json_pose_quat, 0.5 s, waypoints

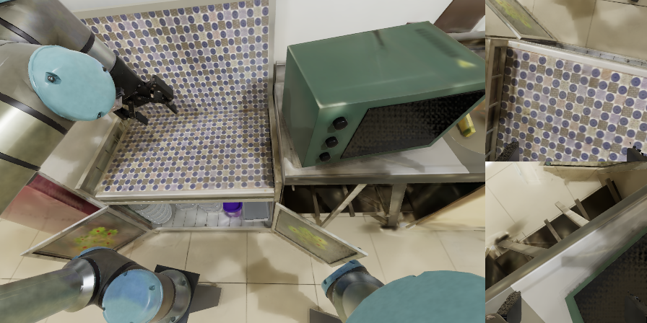R 427 -477 405, 31 9 -95, 38 90 20, 88. L 412 329 408, 24 -17 -96, -34 91 -25, 88. Camera 71 1 752, 54 19 -82, 19 -98 -9
{"right": {"position": [0.427, -0.477, 0.405], "rotation": [0.143, 0.206, 0.965, 0.075], "gripper": 0.088}, "left": {"position": [0.412, 0.329, 0.408], "rotation": [0.103, -0.184, 0.972, -0.108], "gripper": 0.088}}

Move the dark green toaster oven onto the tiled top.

{"right": {"position": [0.436, -0.501, 0.400], "rotation": [0.116, 0.253, 0.956, 0.092]}, "left": {"position": [0.422, 0.321, 0.408], "rotation": [0.069, -0.230, 0.962, -0.132]}}
